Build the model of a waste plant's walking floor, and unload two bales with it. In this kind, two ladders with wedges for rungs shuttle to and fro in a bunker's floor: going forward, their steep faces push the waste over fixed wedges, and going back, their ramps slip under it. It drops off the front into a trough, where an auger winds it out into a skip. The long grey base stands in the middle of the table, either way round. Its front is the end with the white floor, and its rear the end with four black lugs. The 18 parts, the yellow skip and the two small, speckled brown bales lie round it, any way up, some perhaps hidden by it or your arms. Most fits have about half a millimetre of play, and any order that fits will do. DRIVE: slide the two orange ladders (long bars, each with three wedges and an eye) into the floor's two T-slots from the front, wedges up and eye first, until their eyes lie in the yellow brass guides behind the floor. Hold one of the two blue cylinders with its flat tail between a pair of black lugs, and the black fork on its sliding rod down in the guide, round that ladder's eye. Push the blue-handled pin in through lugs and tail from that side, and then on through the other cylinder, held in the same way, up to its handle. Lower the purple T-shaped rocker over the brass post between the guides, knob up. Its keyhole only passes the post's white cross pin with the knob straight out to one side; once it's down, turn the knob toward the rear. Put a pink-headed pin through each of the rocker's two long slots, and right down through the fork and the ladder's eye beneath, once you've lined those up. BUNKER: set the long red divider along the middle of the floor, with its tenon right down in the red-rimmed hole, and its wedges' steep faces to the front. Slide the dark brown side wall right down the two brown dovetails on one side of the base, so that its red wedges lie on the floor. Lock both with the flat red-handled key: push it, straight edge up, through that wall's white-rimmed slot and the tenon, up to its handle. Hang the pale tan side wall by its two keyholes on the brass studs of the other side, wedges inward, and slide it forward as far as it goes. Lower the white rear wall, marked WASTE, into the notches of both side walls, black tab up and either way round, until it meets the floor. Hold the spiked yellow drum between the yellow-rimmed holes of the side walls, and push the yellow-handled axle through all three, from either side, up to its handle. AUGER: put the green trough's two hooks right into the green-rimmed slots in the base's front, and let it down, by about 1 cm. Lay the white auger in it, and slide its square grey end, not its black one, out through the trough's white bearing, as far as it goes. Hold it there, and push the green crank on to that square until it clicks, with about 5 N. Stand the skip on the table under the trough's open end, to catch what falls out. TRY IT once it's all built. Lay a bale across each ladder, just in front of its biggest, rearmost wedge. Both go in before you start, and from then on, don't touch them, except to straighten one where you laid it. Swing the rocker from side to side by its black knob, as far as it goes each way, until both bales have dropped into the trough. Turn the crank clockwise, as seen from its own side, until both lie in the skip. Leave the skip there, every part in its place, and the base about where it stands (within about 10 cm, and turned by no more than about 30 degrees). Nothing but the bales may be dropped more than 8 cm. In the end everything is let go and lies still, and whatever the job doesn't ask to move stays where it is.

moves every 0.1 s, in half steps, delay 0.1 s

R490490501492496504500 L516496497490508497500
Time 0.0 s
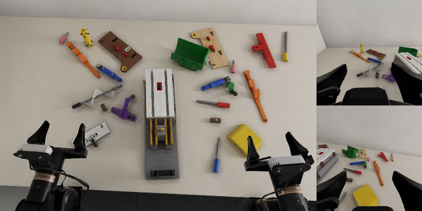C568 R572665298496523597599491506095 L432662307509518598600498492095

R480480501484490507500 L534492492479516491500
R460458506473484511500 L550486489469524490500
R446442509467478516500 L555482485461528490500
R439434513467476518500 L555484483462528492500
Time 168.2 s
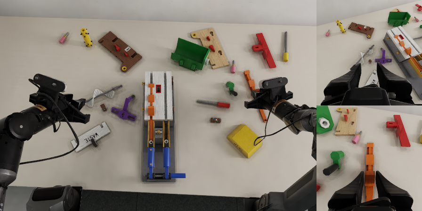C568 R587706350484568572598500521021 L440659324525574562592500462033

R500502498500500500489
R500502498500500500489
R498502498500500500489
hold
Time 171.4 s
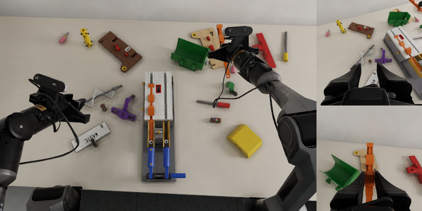C568 R555682384491562578600504509020 L440659324525574562592500462033

R440470545504506502490
R456472534
R454474531
R446476533504502500490
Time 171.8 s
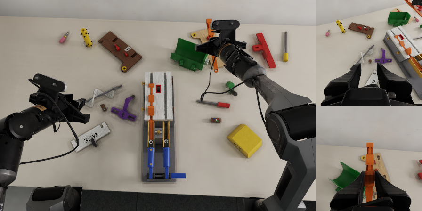C568 R545681389490561579600506507020 L440659324525574562592500462033

R436476537
R424478534504500500490
R420480532502500502490
R421482530
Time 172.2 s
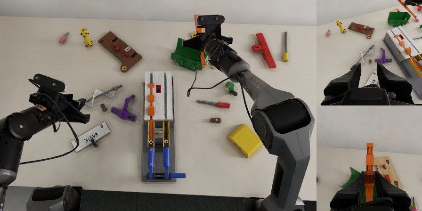C568 R533681394490561579599506508020 L440659324525574562592500462033

R423486526500498498490
R423490524
R423492522500498496490
R423498520498498496490
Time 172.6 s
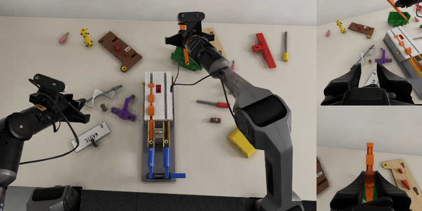C568 R519683398488562578599506510020 L440659324525574562592500462033

R427500516
R437498511498498496490
R452494511
R468496510496510494490
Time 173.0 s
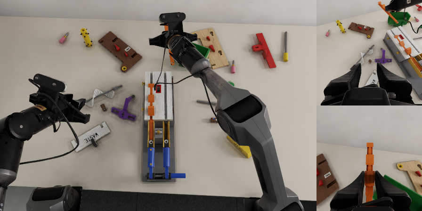C568 R506687400487564576599505513020 L440659324525574562592500462033

R478498509494518492490
R490496507494520492490
R502488496496516494490
R509480487500510498490
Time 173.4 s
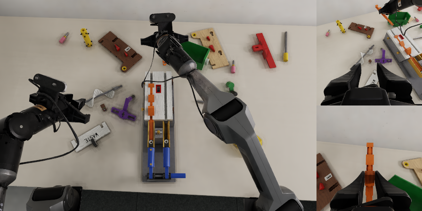C568 R501690400494568573600501506020 L440659324525574562592500462033

R513474487502508500490
R513468487504508500490
R512458491506506502490
R508454492508504502490
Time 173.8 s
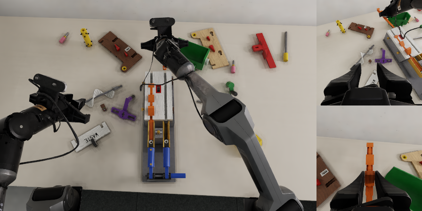C568 R503693397499571571600500502020 L440659324525574562592500462033

R504454496508504502490
R504458500508502502490
R504460504508502502490
R504460506508502502490
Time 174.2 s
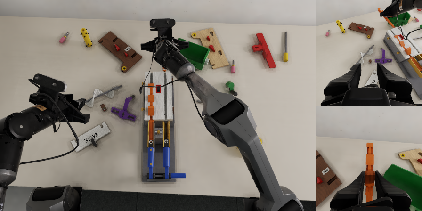C568 R503692395499570571600500501020 L440659324525574562592500462033

R504460508508502502490
R504460508508502502490
R504464506508502502490
R502476504
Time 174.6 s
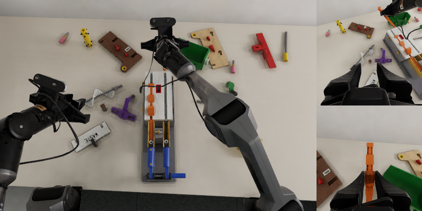C568 R503689396499569572600500501020 L440659324525574562592500462033

R502488504
hold
R500504500
hold
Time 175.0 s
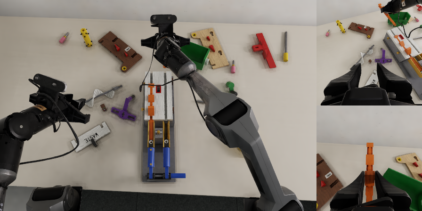C568 R503686396499567574600501500020 L440659324525574562592500462033

R500504500
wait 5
R502504494
R501506488
R501504488
R499498486500500498490
R497492484
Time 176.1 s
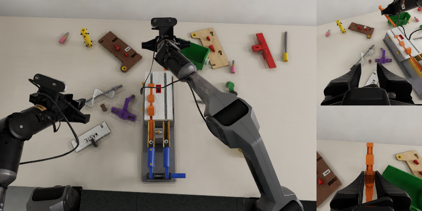C568 R504689395500568573600500500020 L440659324525574562592500462033

R497492486
R498492492
R498492496
R500490498
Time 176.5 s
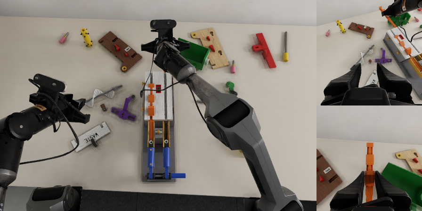C568 R503689393500568573600499500020 L440659324525574562592500462033

R500492498
R500492500
R500492500
R500494500
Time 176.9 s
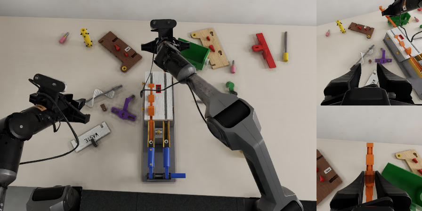C568 R503688393500568573600499500020 L440659324525574562592500462033

R500496500
hold
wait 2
R500500492
R501500486
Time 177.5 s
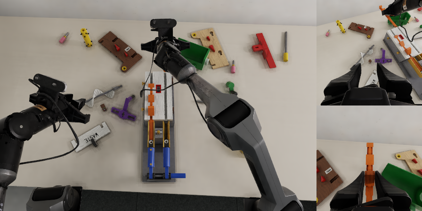C568 R503688393500568574600499500020 L440659324525574562592500462033

R501500488
R499500488
R499502486
R499502488
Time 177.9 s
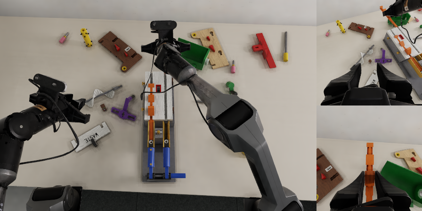C568 R504687391500568573600499500020 L440659324525574562592500462033

R497502486
R497502484
R499502486
R500502492
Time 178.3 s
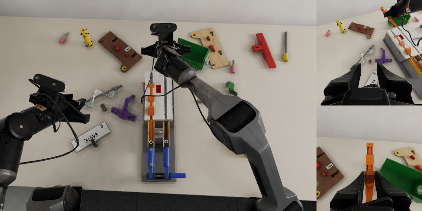C568 R503687388500568574600499500020 L440659324525574562592500462033

hold
hold
hold
R501502482500500500508
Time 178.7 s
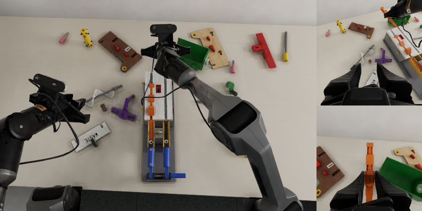C568 R503687388500568574600499500020 L440659324525574562592500462033

R500502466
R499504452
R497504448
R497502452
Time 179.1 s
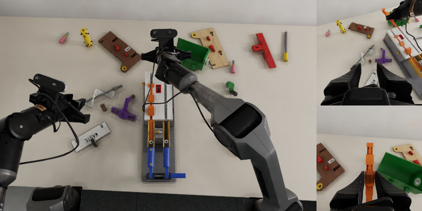C568 R504687382500568574600499500020 L440659324525574562592500462033

R500502456
R500502462
R500502468
R501502472
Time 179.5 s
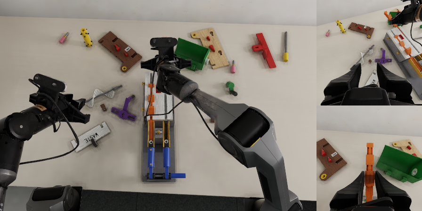C568 R503687375500567574600499501020 L440659324525574562592500462033

R501502474
R501502472498502500500
R501502474
R501502482
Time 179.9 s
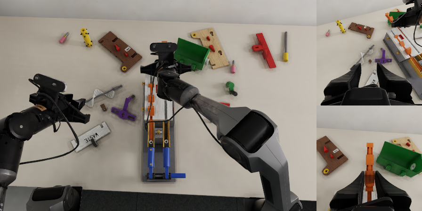C568 R503687370500567574600500501020 L440659324525574562592500462033

R503502482
R501502482
R501502482
R501502484
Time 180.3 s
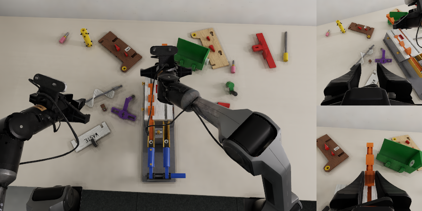C568 R503687368500568574600500500020 L440659324525574562592500462033

R503502482
R503502482
R501502488
R502502494
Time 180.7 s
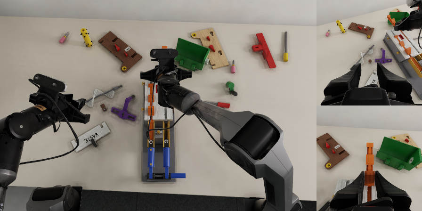C568 R503687365500568574600500500020 L440659324525574562592500462033

hold
hold
R501502486
R501502474498500496500
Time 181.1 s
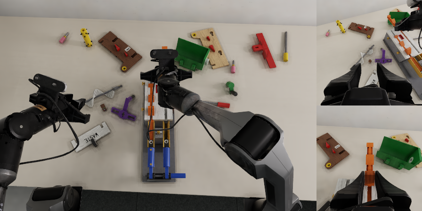C568 R503687365500568574600500500020 L440659324525574562592500462033

R500502460
R499502450
R499502442
R501502438
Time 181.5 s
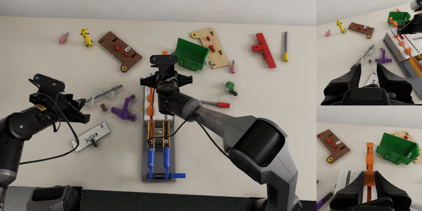C568 R503687359500568573600500501020 L440659324525574562592500462033

R501504436
R501502438
R501504438
R501502438
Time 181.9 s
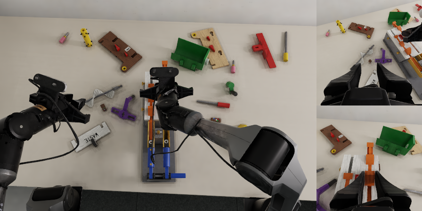C568 R503687348499568573600500501020 L440659324525574562592500462033

R501502438
R503502438
R502502458
R502502466
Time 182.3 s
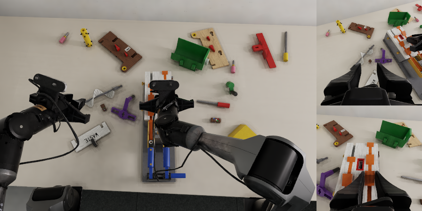C568 R503687338499568573600500501020 L440659324525574562592500462033

R502502468
R503502476
R503502478
R503502480
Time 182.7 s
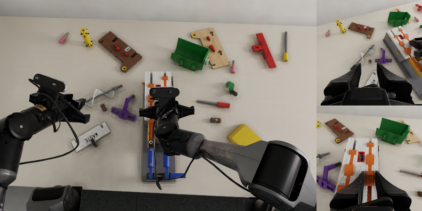C568 R503687334499568573600500501020 L440659324525574562592500462033

R503502478
R503502478
R501502484
R501502486
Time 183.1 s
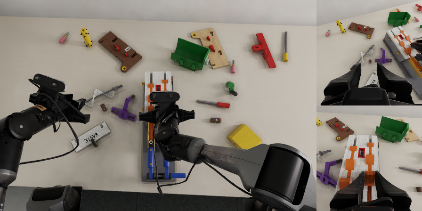C568 R503687330499568573600500501020 L440659324525574562592500462033

R503502484
R503502488
R503502486
R503500486
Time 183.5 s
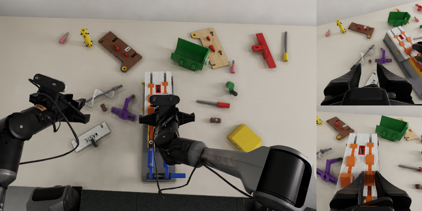C568 R503687328499568573600500501020 L440659324525574562592500462033

R503500488
R502502492
R502502496
hold
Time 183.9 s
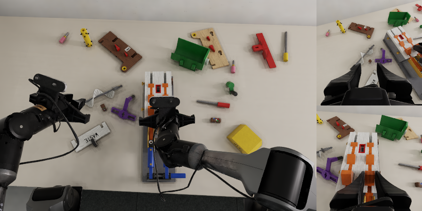C568 R503687327499568573600500501020 L440659324525574562592500462033

hold
hold
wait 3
R502500500500502498514
R502500500500502498514
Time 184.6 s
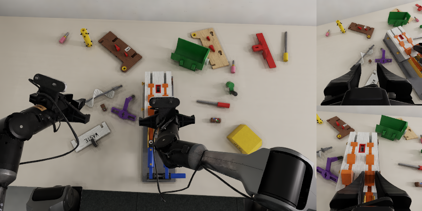C568 R503687327499568574600499501023 L440659324525574562592500462033

R502500502498502498508
R504500506
R504502506
R502502506
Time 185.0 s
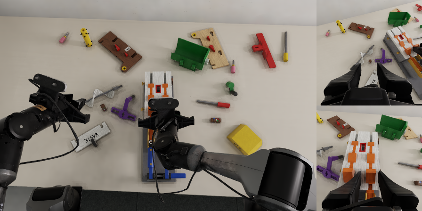C568 R502687326500568573600499501033 L440659324525574562592500462033

R502502504
R502502504
R502502502
R502502502
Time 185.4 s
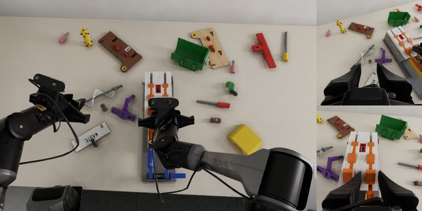C568 R502687326500568573600499501033 L440659324525574562592500462033

hold
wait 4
R499490490 L474514509501498516500
R501480480 L447528519502496532500
R501480480 L449526519502496530500
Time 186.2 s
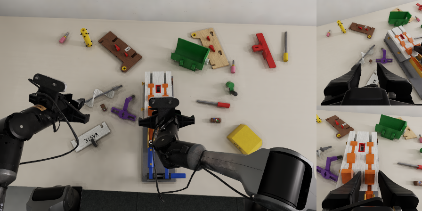C568 R503687326501568573600498500033 L439660325523574563592504462033

R501470474 L443528521504498534500
R500466468 L437532525504498538500
R514464467498500498500 L429532530506502546500
R530466470494500494500 L428526532507504550500
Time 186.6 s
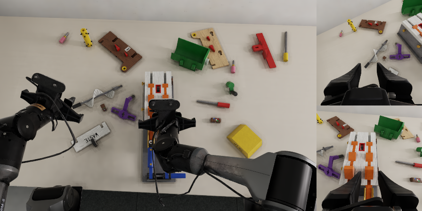C568 R503683323501569573600498500033 L430664328507575565590524463033

R559476483485502489500 L437518529508506546500
R580486492479504485500 L449514527508508542500
R582494498479504485500 L461512522506508534500
R590500497477504485500 L471508524508510530500
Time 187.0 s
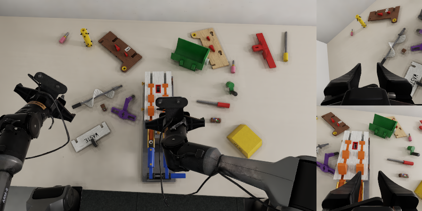C568 R511679321505574567600494499033 L420667332491573568579546460033

R592502495475500485500 L475506523505512528500
R596502493471500488500 L479506523507514528500
R566502492479498491500 L485506517505510520500
R563502487478496495500 L491506517505512518500
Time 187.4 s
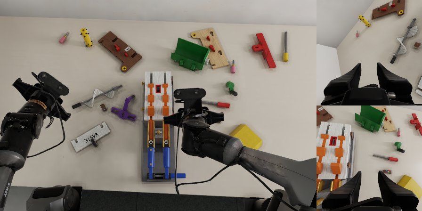C568 R525679321512582557599486499033 L416668335485568572568560457033

R571502484476494499500 L495508518503516520500
R585500481472492499500 L495508520505520524500
R585496477472486507500 L501510520505524526500
R583492474475482513500 L507510520505528526500
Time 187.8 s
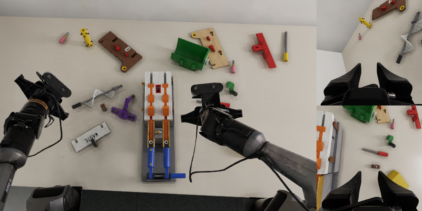C568 R538679319513589544599484502033 L415669338484564575558568454033

R569492474479480517500 L511510517503526522500
R561482475491474523500 L519516517501532524500
R559470477502470530500 L527520517501536524500
R553458485518470529500 L539528514501544524500
